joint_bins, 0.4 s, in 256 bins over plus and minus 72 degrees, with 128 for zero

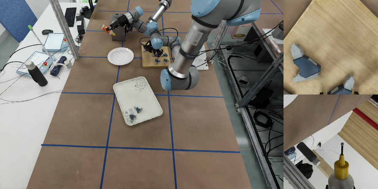R joints 35 -45 66 -3 71 -104, 675 -16 268, 77 61 -16, -33 61 72, 37. L joints -20 -133 -89 -100 -116 -124, 279 -17 36, -18 -17 -97, 69 -72 0, 53. Camera 393 1134 1015, 1 -59 -81, -100 -2 0

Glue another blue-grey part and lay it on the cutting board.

128 128 128 128 128 128 1 126 129 120 136 127 130 155
